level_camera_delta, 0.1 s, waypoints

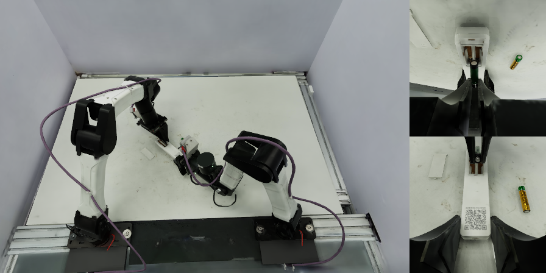R -93 847 464, -72 23 66, 68 0 74, 36. L -155 809 523, 21 96 -20, 68 0 74, 9. Camera 867, 0 83 55, 100 -1 0

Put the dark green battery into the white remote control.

R502508499499501498464 L500505501500500500491
